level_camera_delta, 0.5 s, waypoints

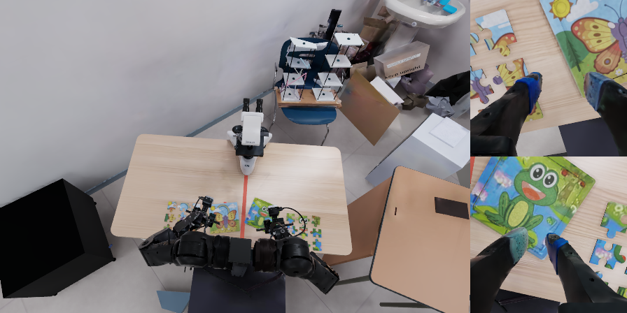R 178 1224 286, -8 87 49, 99 -1 17, 20. L -132 1242 310, 9 96 27, 94 2 -35, 39. Camera 1319, 1 89 46, 100 -1 0

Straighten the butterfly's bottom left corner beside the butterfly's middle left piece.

R500500500500500500501 L575490509504511496501
